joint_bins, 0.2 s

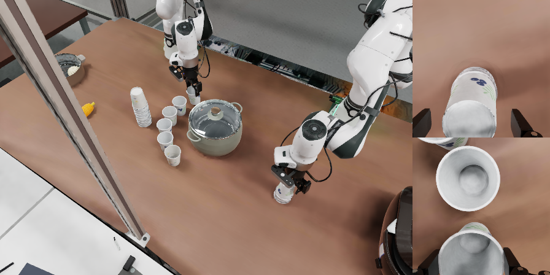R joints -69 1 116 -149 4 148 65, 290 -199 102, -4 3 -100, -37 -93 -2, 72. L joints -8 15 -4 -127 1 141 6, 532 412 102, -3 0 -100, -33 -94 1, 89. Camera 1142 422 1090, -51 -33 -80, -53 85 -1

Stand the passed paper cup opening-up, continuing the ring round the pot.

128 127 128 128 130 128 126 92 128 128 128 128 128 128 128 255
